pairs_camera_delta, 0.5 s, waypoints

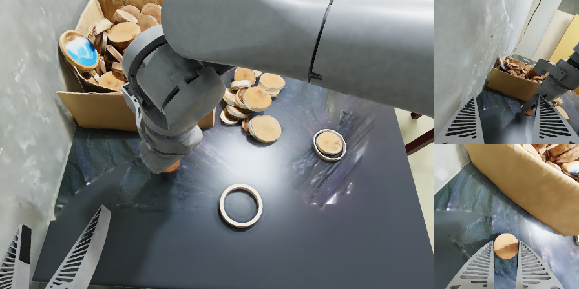R -105 33 577, -19 29 94, 75 -58 33, 48. L -217 112 381, -6 -70 71, 95 -25 -17, 119. Camera 592, 6 -43 -90

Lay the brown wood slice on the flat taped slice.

R: position x=+186 y=-28 z=+18 rotation rx=+0.1 ry=+1.4 rz=+3.1 grip=-6 | L: grip=-1
